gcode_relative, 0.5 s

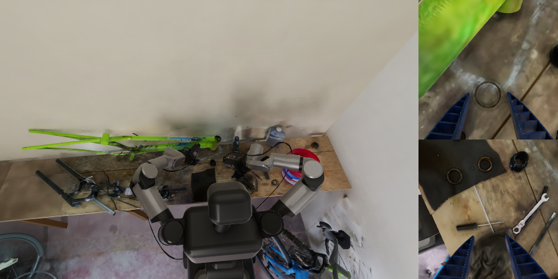R 329 -131 127, 11 28 -95, 93 -36 0, 45. L 508 113 15, 33 -39 -86, -77 -64 0, 54. Camera -99 45 1293, 51 -3 -86, -9 -100 -2

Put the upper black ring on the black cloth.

T1 G91 G1 X0.0 Y0.0 Z0.0 A0.0 B0.0 C0.0 S45.4
T2 G91 G1 X-0.1 Y2.0 Z4.6 A-0.3 B-0.5 C-0.3 S27.6
